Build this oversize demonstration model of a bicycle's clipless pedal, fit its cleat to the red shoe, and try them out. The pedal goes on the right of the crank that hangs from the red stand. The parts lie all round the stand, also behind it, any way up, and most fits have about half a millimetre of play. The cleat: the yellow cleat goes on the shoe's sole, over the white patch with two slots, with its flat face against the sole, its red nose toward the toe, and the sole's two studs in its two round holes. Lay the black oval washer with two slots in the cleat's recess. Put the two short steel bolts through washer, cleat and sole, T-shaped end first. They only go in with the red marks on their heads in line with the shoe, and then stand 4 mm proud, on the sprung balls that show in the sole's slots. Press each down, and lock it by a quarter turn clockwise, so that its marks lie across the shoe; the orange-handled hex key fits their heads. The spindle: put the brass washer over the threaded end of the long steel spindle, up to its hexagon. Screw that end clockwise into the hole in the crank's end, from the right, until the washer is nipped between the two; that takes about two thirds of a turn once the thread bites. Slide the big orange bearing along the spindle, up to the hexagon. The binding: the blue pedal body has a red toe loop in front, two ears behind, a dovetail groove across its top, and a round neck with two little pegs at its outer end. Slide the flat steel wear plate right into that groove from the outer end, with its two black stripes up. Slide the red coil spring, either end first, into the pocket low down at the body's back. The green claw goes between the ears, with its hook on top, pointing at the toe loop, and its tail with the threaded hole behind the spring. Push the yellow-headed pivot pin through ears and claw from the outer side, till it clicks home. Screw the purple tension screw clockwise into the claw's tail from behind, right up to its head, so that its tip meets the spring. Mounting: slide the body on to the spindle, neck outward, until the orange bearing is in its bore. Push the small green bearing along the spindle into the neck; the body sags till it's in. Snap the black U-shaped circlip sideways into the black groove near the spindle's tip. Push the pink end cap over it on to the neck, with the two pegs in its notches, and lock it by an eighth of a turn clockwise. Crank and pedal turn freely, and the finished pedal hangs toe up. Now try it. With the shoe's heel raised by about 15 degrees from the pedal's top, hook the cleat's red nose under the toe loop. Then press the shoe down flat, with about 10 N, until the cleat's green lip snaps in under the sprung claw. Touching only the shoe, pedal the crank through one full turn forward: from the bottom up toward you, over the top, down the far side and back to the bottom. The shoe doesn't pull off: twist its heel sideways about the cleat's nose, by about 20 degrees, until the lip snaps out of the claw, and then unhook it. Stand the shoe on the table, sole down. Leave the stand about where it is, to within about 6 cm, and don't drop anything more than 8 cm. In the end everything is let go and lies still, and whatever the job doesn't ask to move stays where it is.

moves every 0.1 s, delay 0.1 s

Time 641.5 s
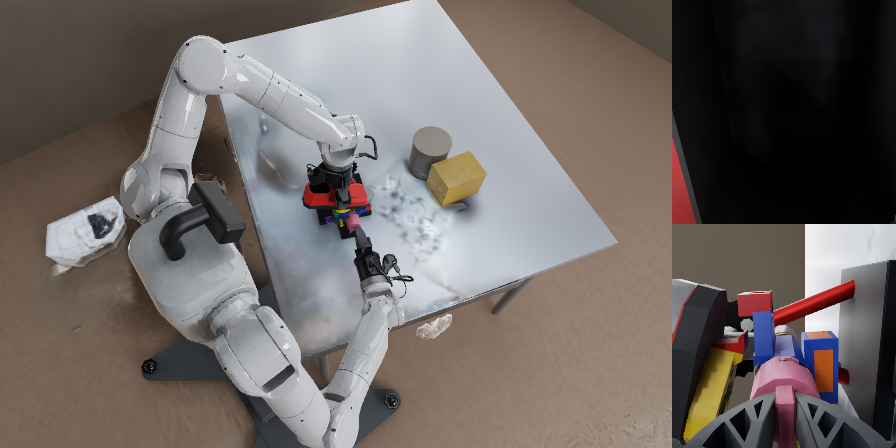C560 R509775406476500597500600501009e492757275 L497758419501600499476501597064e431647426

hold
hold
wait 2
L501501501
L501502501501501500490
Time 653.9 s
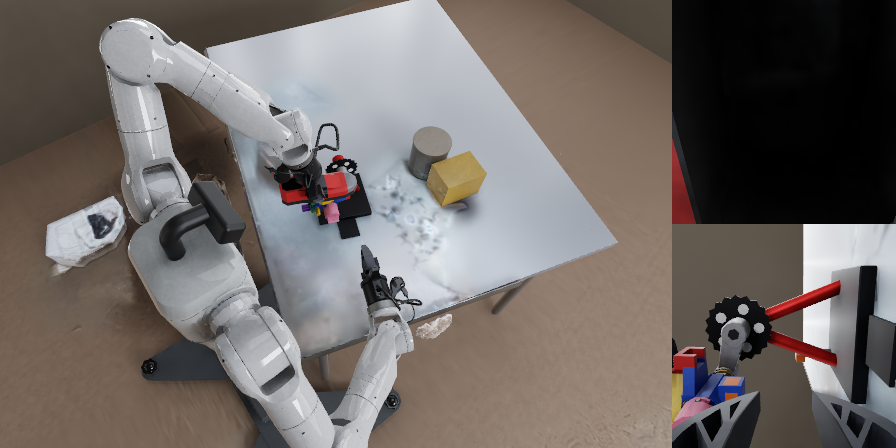C560 R513775389476500597500600500029e495748262 L485742417524597509478496597064e403635421

L517478503
L519480503
L520480504
L520484504
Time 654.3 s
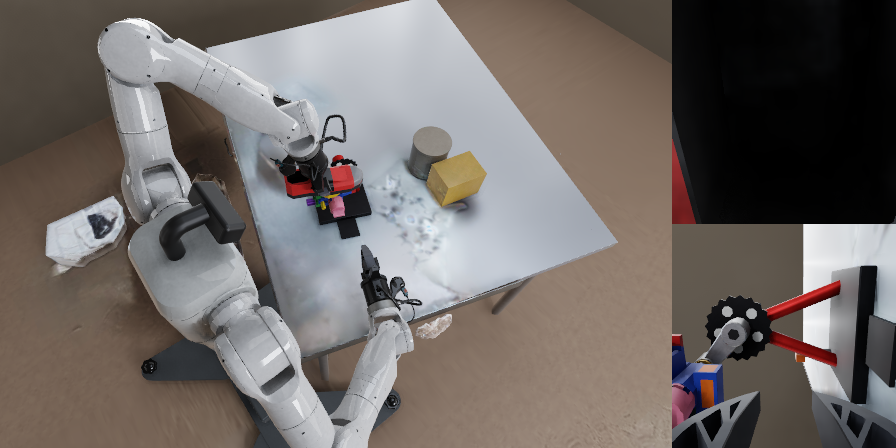C560 R513775389476500597500600500029e495748262 L489737418525596510478496598064e404634419

L519487503
L515490502
L515492502
L516493503e511498494
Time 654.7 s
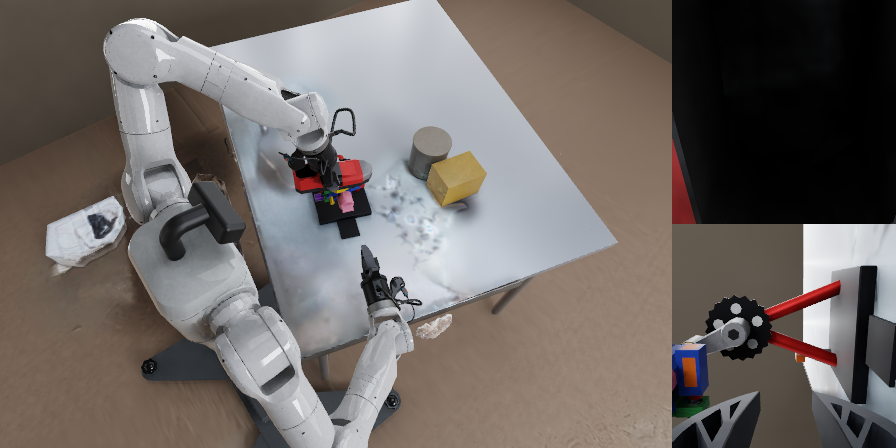C560 R513775389476500597500600500029e495748262 L495733419526596510478496598064e407634418

L515493502e509497493
L514495503
L516496503
L514496502
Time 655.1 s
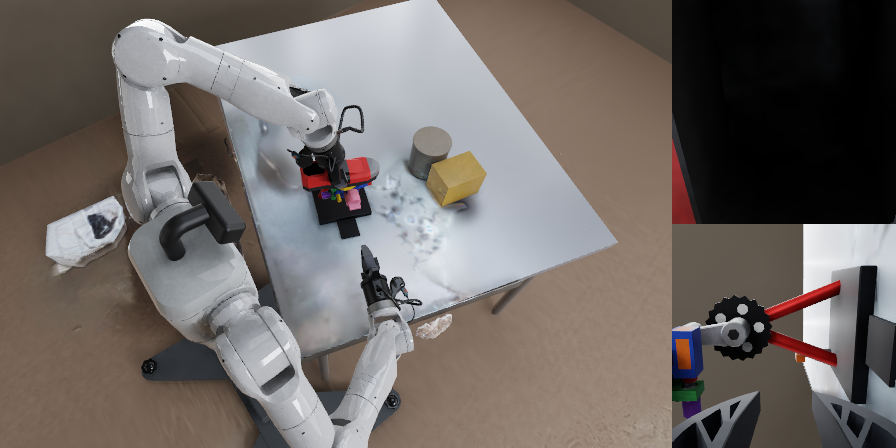C560 R513775389476500597500600500029e495748262 L500732420526596510478496597064e411633417

L514498502
L516499503
L514499502
L513500501
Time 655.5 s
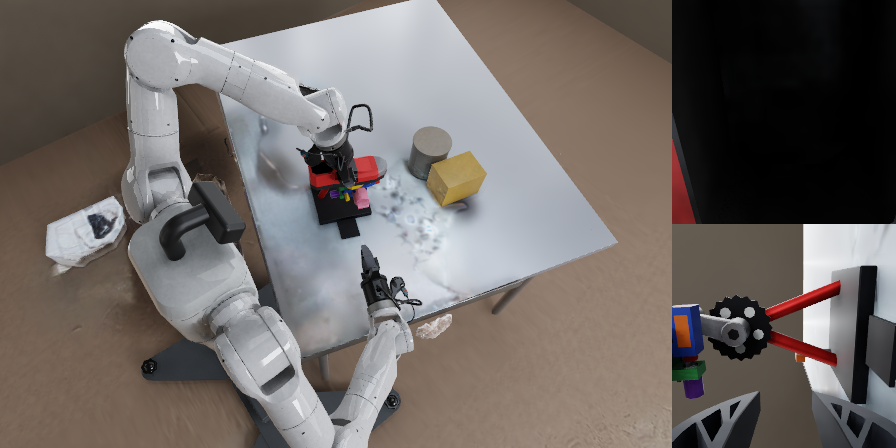C560 R513775389476500597500600500029e495748262 L505733422526596510478496597064e416635417

L515501502
L514501502
L513502501e511501495
L514504502e513501495
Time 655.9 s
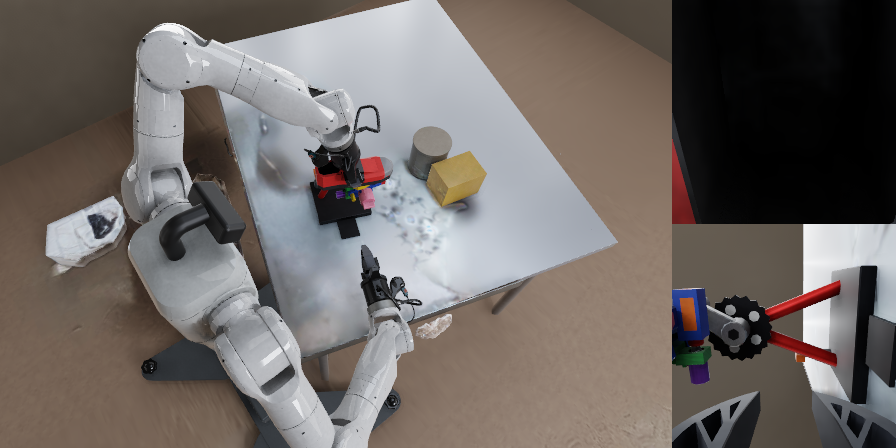C560 R513775389476500597500600500029e495748262 L509735422526596510478496598064e420636417

L512503503
L511504502
L512506502
L511505502
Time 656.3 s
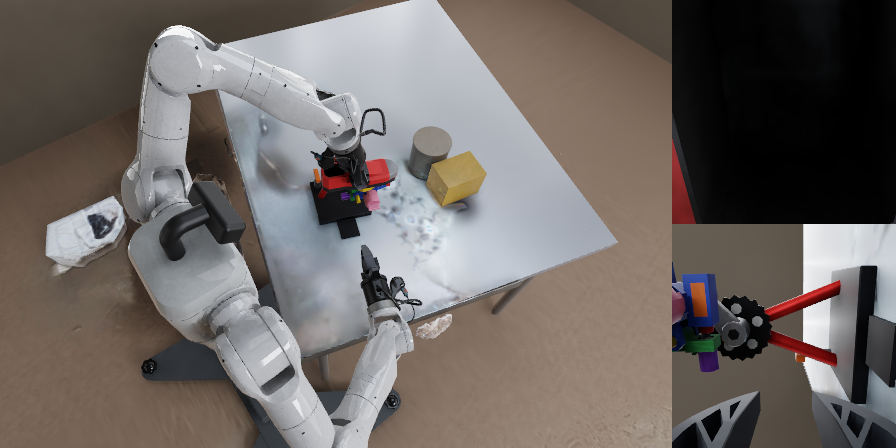C560 R513775389476500597500600500029e495748262 L512738423526596510478496598064e425637417

L510505502
L510507502
L509506501
L507507501
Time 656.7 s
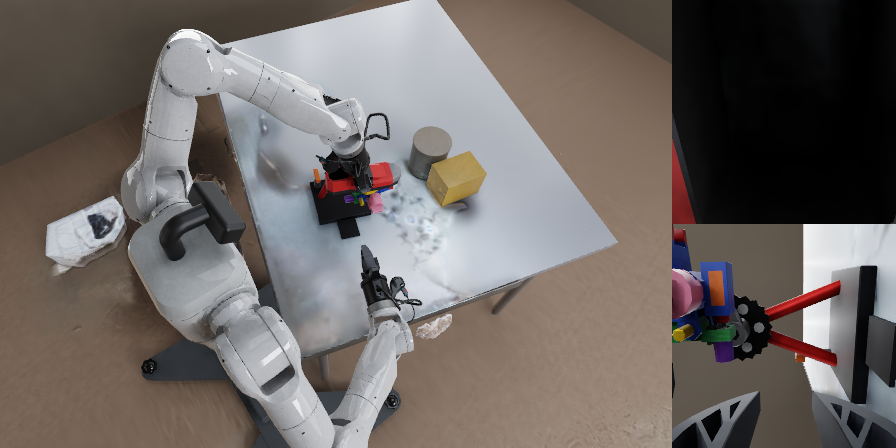C560 R513775389476500597500600500029e495748262 L515742424526596510478496598064e428639418

L507508501
L506506501
L506507501
L505509501
